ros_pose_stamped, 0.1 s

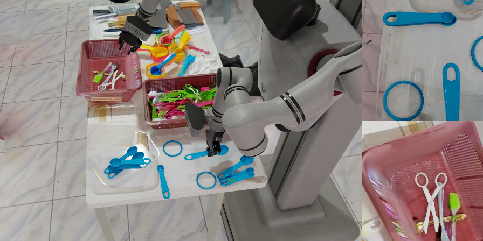R 462 -425 158, 43 -18 -88, 79 -40 47, 31. L 227 55 69, 8 -3 -100, 4 -100 4, 13. Camera 446 683 963, -12 -65 -75, -98 18 1
right_pose: {position: {x: 0.4617, y: -0.4246, z: 0.1578}, orientation: {x: 0.823, y: 0.513, z: 0.141, w: 0.196}}
right_gripper: {position: 0.0309}
left_pose: {position: {x: 0.2274, y: 0.0555, z: 0.0687}, orientation: {x: 0.999, y: 0.021, z: 0.040, w: 0.017}}
left_gripper: {position: 0.0127}

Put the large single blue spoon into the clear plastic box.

right_pose: {position: {x: 0.4616, y: -0.4246, z: 0.1580}, orientation: {x: 0.824, y: 0.513, z: 0.140, w: 0.197}}
right_gripper: {position: 0.0299}
left_pose: {position: {x: 0.2493, y: 0.0513, z: 0.0704}, orientation: {x: 0.997, y: 0.042, z: 0.046, w: 0.036}}
left_gripper: {position: 0.0000}
